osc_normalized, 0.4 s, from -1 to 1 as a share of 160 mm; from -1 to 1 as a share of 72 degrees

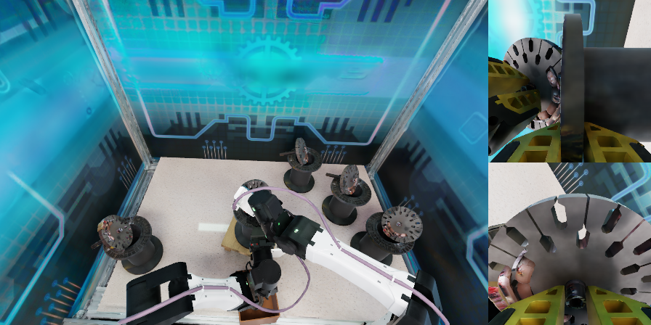R 354 17 278, 82 25 -51, 56 -51 66, 13. L 289 8 226, 99 13 0, 0 0 -100, 13. Camera -59 43 895, 68 3 -73, 5 -100 1

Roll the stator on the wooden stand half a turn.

[0.012, 0.003, -0.018, -0.277, -0.088, 0.161, 1.00, 0.000, 0.000, 0.000, 0.000, 0.000, 0.000, 1.00]
